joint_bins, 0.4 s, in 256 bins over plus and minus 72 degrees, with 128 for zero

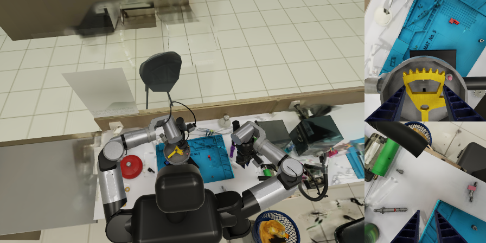R joints -58 -90 53 -106 -93 101 93, 250 -409 171, -37 -21 -91, -50 87 0, 24. L joints -115 37 -86 -85 105 69 73, 396 -58 236, 13 -21 -97, -85 -53 0, 57. Camera -83 -35 1323, 50 -3 -86, -11 -99 -2

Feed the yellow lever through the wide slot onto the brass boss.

128 128 128 128 128 128 128 61 130 132 126 120 124 123 124 39
